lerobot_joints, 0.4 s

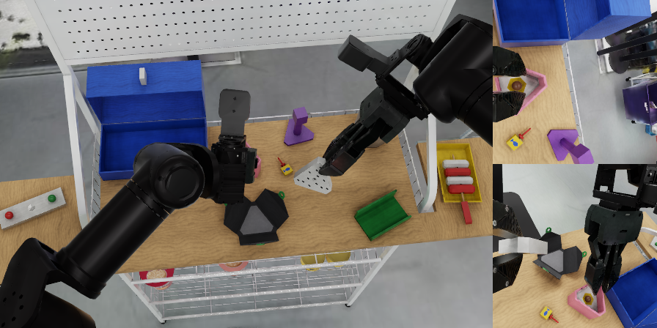R joints -100 -30 107 -61 -65 48 77, 518 -118 284, -27 61 -75, 81 -27 -51, 19. L joints -65 21 -64 -78 110 48 63, 613 27 185, 56 -11 -82, -20 -98 -1, 18. Camera 146 60 1100, 43 -5 -90, -11 -99 0
{"right_j1.pos": -99.7, "right_j2.pos": -30.5, "right_j3.pos": 107.0, "right_j4.pos": -60.6, "right_j5.pos": -65.2, "right_j6.pos": 48.5, "right_j7.pos": 77.3, "right_grip.pos": 20, "left_j1.pos": -64.7, "left_j2.pos": 21.0, "left_j3.pos": -63.8, "left_j4.pos": -78.0, "left_j5.pos": 109.6, "left_j6.pos": 48.2, "left_j7.pos": 62.8, "left_grip.pos": 19}

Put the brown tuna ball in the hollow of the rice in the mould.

{"right_j1.pos": -99.7, "right_j2.pos": -28.8, "right_j3.pos": 106.5, "right_j4.pos": -59.3, "right_j5.pos": -65.9, "right_j6.pos": 49.9, "right_j7.pos": 77.0, "right_grip.pos": 8, "left_j1.pos": -64.3, "left_j2.pos": 32.7, "left_j3.pos": -67.5, "left_j4.pos": -91.4, "left_j5.pos": 93.2, "left_j6.pos": 49.8, "left_j7.pos": 46.4, "left_grip.pos": 75}
